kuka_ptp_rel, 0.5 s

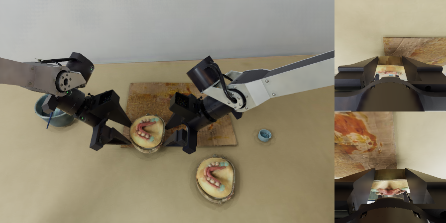R joints 44 114 68 -9 -24 -31, 294 26 40, 11 66 -75, -99 15 0, 52. L joints -18 106 61 -31 39 68, 304 127 43, -2 -66 -75, 100 -3 0, 53. Camera -66 46 515, 68 -4 -73, -6 -100 -1

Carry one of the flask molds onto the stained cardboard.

R: PTP_REL {A1 -9.50, A2 15.20, A3 25.11, A4 -15.00, A5 -6.00, A6 -9.54}
R: GRIP(51.7)
L: PTP_REL {A1 1.75, A2 20.60, A3 32.50, A4 -14.09, A5 0.60, A6 2.90}
L: GRIP(52.0)
